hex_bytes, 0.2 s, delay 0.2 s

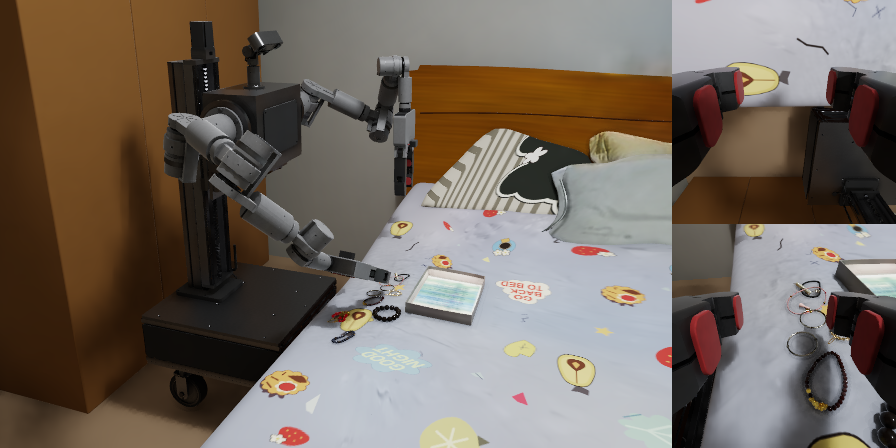R 97 784 1697, 44 47 77, 87 0 -49, 106. L 258 638 2154, 3 100 -4, -36 -3 -93, 106. Base. Camera 1391, 0 34 94, 100 0 0

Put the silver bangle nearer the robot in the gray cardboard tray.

74575E85780680F7F7000800800800800800800000800800800
